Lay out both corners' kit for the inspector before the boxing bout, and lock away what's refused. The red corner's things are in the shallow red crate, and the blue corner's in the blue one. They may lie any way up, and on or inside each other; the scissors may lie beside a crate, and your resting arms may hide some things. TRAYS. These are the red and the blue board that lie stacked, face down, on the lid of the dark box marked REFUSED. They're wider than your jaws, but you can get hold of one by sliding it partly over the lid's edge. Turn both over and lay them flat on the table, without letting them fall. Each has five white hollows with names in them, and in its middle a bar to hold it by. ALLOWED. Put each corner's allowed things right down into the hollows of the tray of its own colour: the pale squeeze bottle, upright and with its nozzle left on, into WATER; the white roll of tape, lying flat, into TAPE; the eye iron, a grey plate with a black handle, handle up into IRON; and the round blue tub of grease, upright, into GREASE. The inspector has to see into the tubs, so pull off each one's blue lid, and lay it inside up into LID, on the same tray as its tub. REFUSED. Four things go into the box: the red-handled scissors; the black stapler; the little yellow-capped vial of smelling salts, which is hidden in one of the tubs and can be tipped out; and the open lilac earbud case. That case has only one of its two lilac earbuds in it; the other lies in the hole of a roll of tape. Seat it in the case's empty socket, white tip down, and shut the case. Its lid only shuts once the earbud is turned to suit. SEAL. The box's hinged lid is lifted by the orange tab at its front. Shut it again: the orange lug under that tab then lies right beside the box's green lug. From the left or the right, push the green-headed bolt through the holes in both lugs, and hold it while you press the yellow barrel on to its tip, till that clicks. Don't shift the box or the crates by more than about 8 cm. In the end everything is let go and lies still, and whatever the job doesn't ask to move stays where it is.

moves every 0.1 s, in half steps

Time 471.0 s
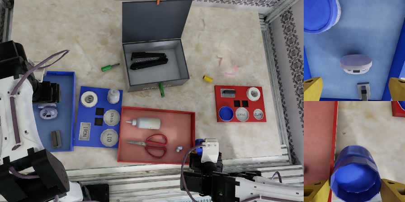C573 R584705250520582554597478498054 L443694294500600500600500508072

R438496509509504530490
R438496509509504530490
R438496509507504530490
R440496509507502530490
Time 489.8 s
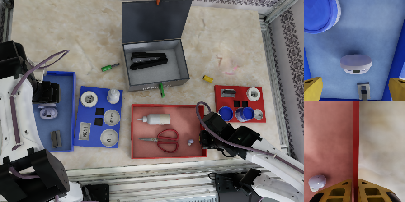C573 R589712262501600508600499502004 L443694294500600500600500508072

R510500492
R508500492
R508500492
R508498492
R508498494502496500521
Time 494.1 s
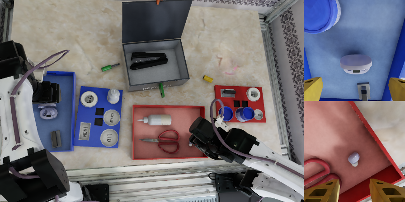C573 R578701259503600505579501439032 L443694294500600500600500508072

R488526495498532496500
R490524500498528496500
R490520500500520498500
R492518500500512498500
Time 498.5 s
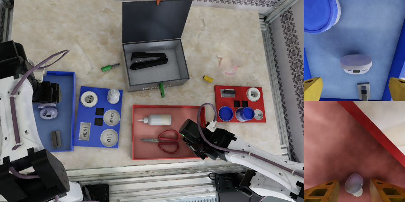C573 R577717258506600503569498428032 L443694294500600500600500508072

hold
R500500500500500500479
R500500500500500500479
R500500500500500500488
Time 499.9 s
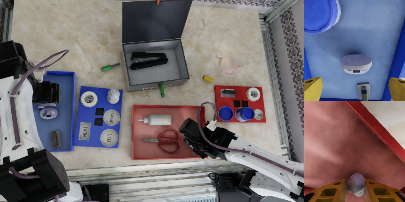C573 R576715260505600503569499428017 L443694294500600500600500508072

R475480527
R489488516
R498490510
R502496506
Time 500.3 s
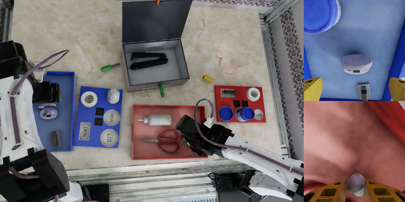C573 R574714261505600503569499428017 L443694294500600500600500508072

R500502508
R500508508
R500514508
R498510508
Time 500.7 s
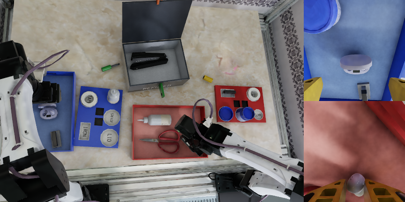C573 R574716261506600502569497428017 L443694294500600500600500508072

R498506508
R502504506
R502504504
R502504504504500498517
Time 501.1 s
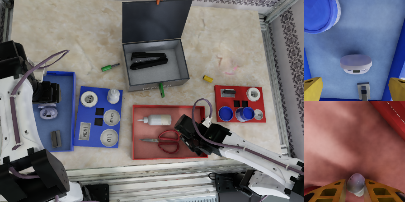C573 R573716262505600503569498428020 L443694294500600500600500508072

R504504504504500498517
R504502504502500498511
R502500504
R502500504
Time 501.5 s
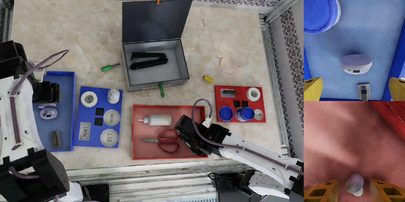C573 R574717262506600503569498428033 L443694294500600500600500508072

R502498504
R500480504
R500464502
R500452502
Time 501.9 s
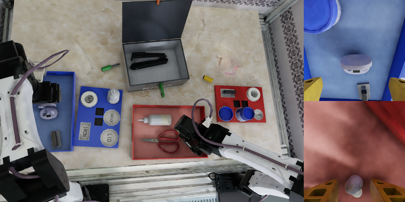C573 R574716262507600503569497428033 L443694294500600500600500508072

R498440504
R498446502
R500456500
R502466500
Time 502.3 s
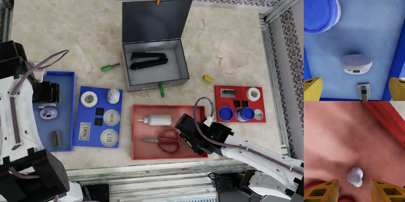C573 R574713262508600503569497428033 L443694294500600500600500508072

R500470500
R498470502
R496474504
R498484502
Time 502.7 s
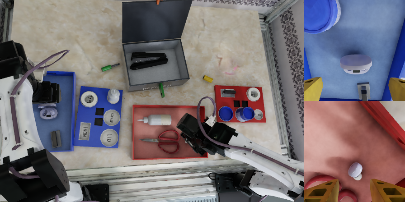C573 R574709262506600504569498428033 L443694294500600500600500508072

R500496500
hold
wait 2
R498500500506492498500
R496498498510484496500
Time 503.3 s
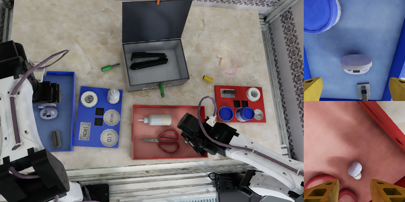C573 R574709263507600504570498429033 L443694294500600500600500508072

R498494494520472493500
R498490492526464491500
R501492486531458489500
R505496488531458489500
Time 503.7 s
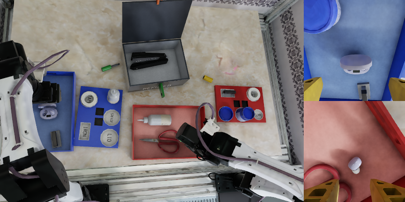C573 R573706260509598517582503442033 L443694294500600500600500508072

R505500488533458487500
R502500492533458489500
R500502498526470493500
R498502500526472493500
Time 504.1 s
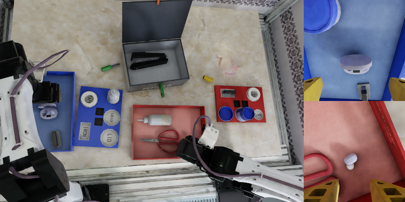C573 R574705257509595529591504458033 L443694294500600500600500508072

R498502498526470493500
R496504496524472495500
R498504496526470495500
R496504500530466493500
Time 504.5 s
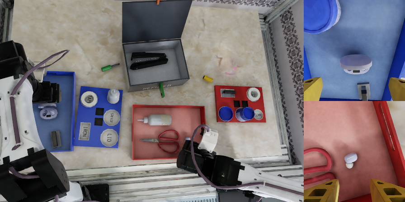C573 R575704256507591541596504474033 L443694294500600500600500508072

R496506498532460491500
R494506502534460492500
R492504508530468495500
R489504512526474499500
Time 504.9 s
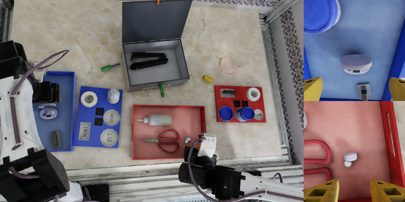C573 R575705254503585553600501493033 L443694294500600500600500508072

R489504512518484501500
R490504508512490503500
R490504506508494502500
R492506504508496502500
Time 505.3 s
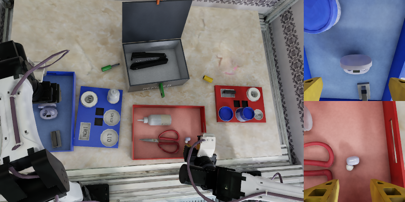C573 R575704255502582557600500497033 L443694294500600500600500508072

R494506502506496504500
R494506502506496504500
R496506500
R496502500
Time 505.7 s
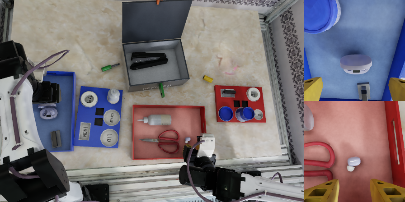C573 R574705255500581558600501499033 L443694294500600500600500508072

R496500502
hold
hold
hold
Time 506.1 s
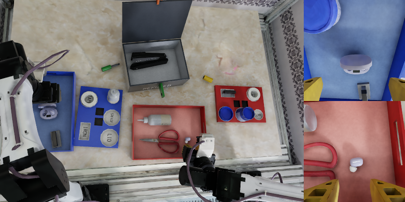C573 R574705256499581559600502499033 L443694294500600500600500508072

hold
R504508506494504500500
R505514512490504502500
R503524516482506503500
R503534518476506507500
R495532512476502507500
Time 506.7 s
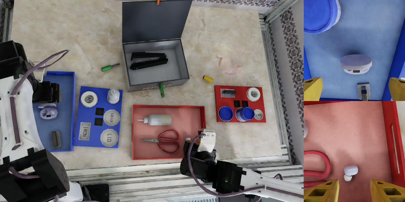C573 R576707260501583555600503494033 L443694294500600500600500508072

R492530504478500507500
R488522495482496505500
R490520492486496503500
R492518490488498499500
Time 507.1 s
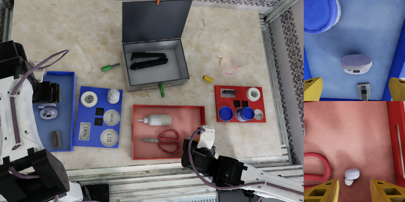C573 R575709261499586551600505494033 L443694294500600500600500508072

R494516492490498500500
R494524496490500500500
R494530500490500500500
R496532502492500500500
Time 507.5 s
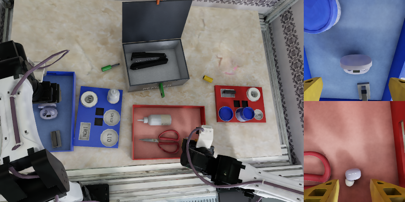C573 R575710261499587550600505494033 L443694294500600500600500508072

R498526502494500500500
R496524502
R496526502
R496528504
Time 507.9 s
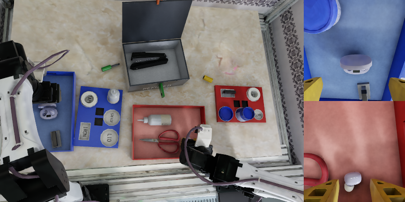C573 R575713261498587550600505495033 L443694294500600500600500508072

R498528502
R496520502
R496514500
R496512498
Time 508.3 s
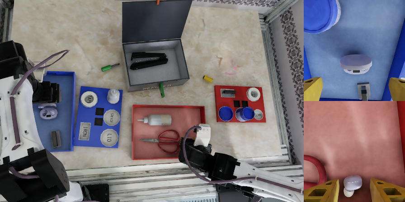C573 R575714262498587550600505495033 L443694294500600500600500508072

R498512498
R500512496
R500512496
R500510496
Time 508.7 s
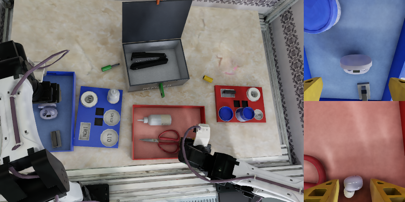C573 R574715262498587549600505495033 L443694294500600500600500508072

R500506498
hold
hold
hold
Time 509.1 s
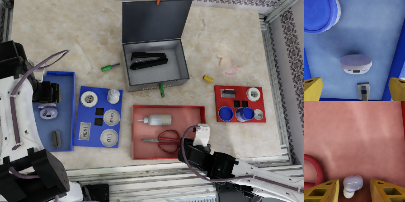C573 R574716262499588547600505494033 L443694294500600500600500508072

hold
R500500500500500500466
R500500500500500500466
R500500500500500500481
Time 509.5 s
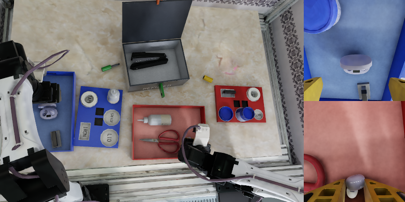C573 R574716262498588547600505494019 L443694294500600500600500508072

R500500500500500500481
R500500500500500500481
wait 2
R502484500
R500470500
R500446500
R498420502
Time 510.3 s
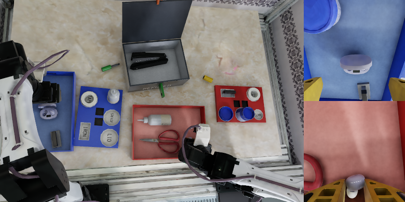C573 R575715261500588547600503494019 L443694294500600500600500508072

R494414504
R498426502
R506454498
R508470496
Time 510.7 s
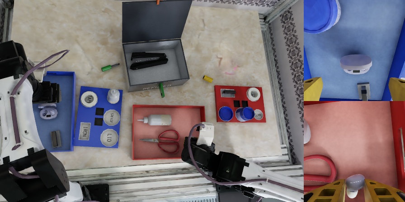C573 R574707262499588547600505494019 L443694294500600500600500508072

R502474498
R498472502
R494472502
R492472504
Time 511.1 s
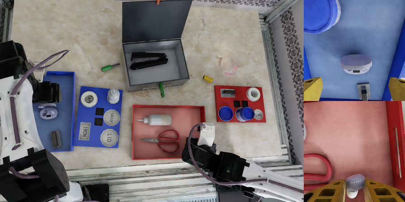C573 R575706262500588547600503494019 L443694294500600500600500508072

R492476504
R496486502
R500494500
hold
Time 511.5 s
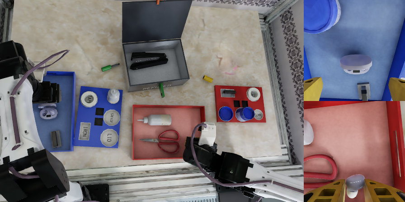C573 R574703262498588547600505494019 L443694294500600500600500508072

hold
hold
hold
R494490500506494506490 L502490498498502492500
R490478500510486510490 L504482496499506486500
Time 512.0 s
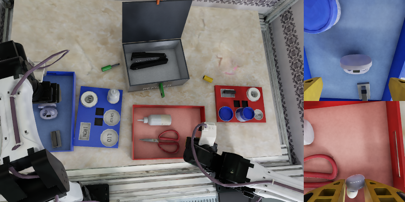C573 R574703262498588547600505495019 L443694294500600500600500508072

R476464499519478519490 L531468489495514472500
R466462498525472523490 L555460482492520462500
R454470498527468523490 L583464472488524455500
R444476501527470521490 L600470464488524455500
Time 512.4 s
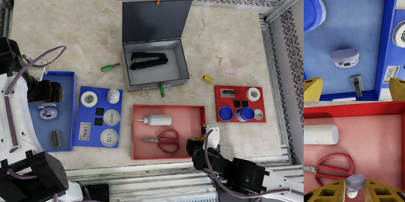C573 R570695261479582554598518510019 L448688293513599499599487500072

R442480505525476519490 L600476462488522457500
R436482505525478519490 L606476463490520459460
R430482507525478521490 L608474461492518462460
R426482507525478523490 L610474457492516464473
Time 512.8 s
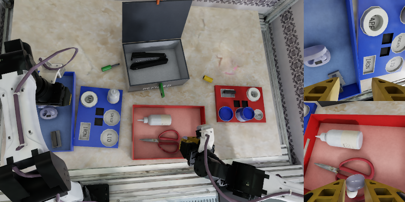C573 R562691261467575558594525522019 L459687290526596494596473493034

R420486506525478525490 L614472451492516464493
R416492506525476523490 L614468451494516466500
R414494506525476523490 L612470451494514466500
R412494506527476525490 L610472451494512466500
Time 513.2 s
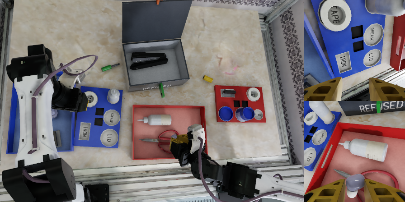C573 R550688262452563561588531537019 L476685285539591488590459485028

R408492504525474527490 L608476451494512466500
R406492502525474529490 L606476451494510466500
R408492502523472529490 L608478453492508466500
R412492502523472531490 L608480457494508466500
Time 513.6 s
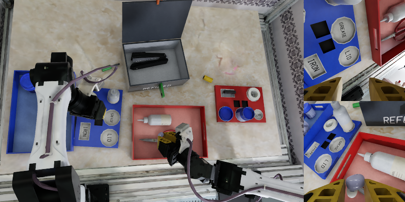C573 R539688263440552561580534549019 L491685279549585481582447479028

R416492502523470533490 L606482461494508466500
R424494503523470533490 L604486465496508464500
R436494505523472533490 L597488472498506464500
R446492506521476531490 L587488478500506464500
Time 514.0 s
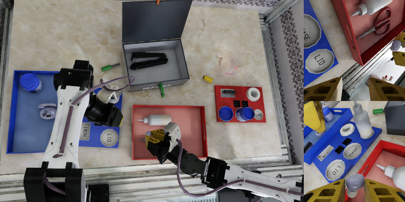C573 R530690264430543557571536560019 L503685274557578473574437477028

R456488502519478529490 L571486485501502468500
R466486498515482525490 L561486489501502470500
R476488495511484521490 L553488488501502472500
R484494495509488516490 L549490488499504474500
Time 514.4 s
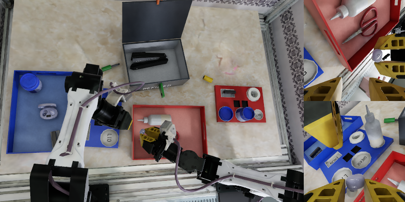C573 R524689266423532555563538568019 L512686271564570470566429475028

R490500494507490512490 L543492488499504476500
R492508494506490510490 L538492492501504478500
R494510494506490510490 L534496492499504478500
R498512496504492508490 L528496493499504482500
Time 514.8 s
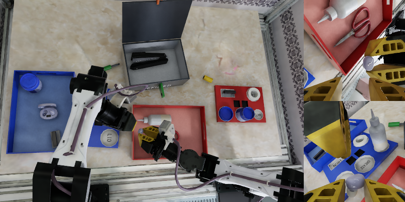C573 R523688266421528554561538570019 L516686270568567469561425474028

R500510494502494506490 L526500491499504480500
R500508492502494506490 L528504491497506480500
R500508492502494506490 L526504491497506480500
R500508492502494506490 L522502493497504484500
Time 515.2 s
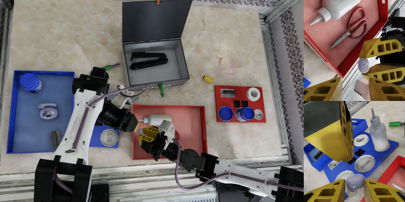C573 R523689266420528553560538571019 L517686270570564467557423473028

R500506494502496506490 L518500495499502486500
R498498498502498506490 L516498495497502488500
R496488500502498508490 L516498495497502488500
R496488500502500506490 L514498495496502490500
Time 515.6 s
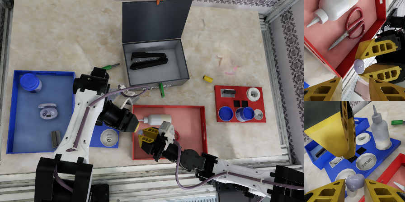C573 R523690265418526552558539572019 L518686269571562467555421472028

R498494500 L512498495496500492500
L508500496498500494500
R502504500
R502506500
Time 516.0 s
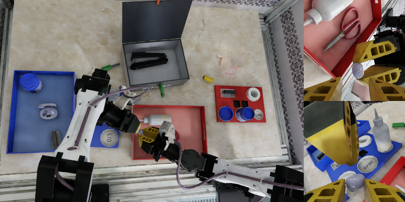C573 R523689265418525552557539572019 L520686269573559466553419473028

R502504500
R502504500
R500504498
R500504498
R500504500
R502504500
R502504500 L502502496498500502500
R500504500 L506504494498500504500
L508508492496498506500
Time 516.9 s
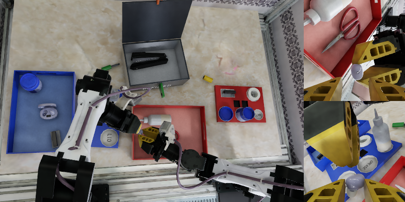C573 R523689265418525552557539572019 L521686268573559465552419473028

L510508492496498508500
L510506492496496508500
L510504494496496508500
L504502496498496508500
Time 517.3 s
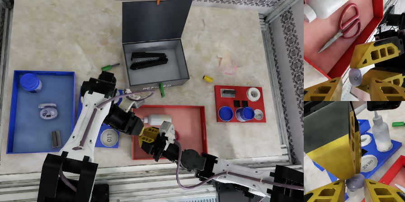C573 R523689265418525552557539572019 L523688267572559463554419475028

L500498500500496506500
L496498502502496504500
L496496502502496504500
L496496502
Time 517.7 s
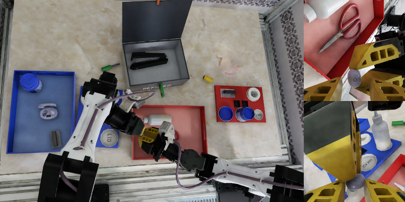C573 R523690265418526552558539572019 L523689267572559463554420476028

L496494502
L496494500
L496494500
L496494500
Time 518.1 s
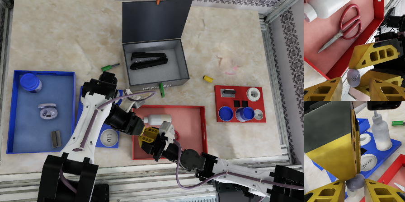C573 R523690265418526552558539572019 L523688267572560464555420477028

L496496500
hold
hold
hold
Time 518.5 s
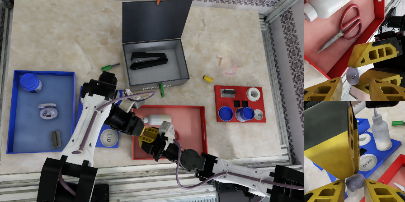C573 R523690265418526552558539572019 L523688267571561465556421476028

hold
hold
L502504500
L506508498500498502500
L510512496
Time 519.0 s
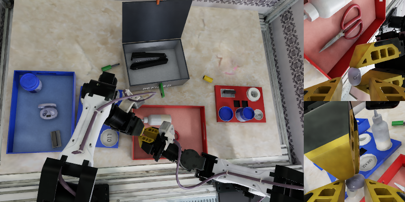C573 R523690265418526552558539572019 L523688266571561465556421477028

L512514497498496504500
R500496500 L512510497
R500494500 L508508496
R498492500 L506506494
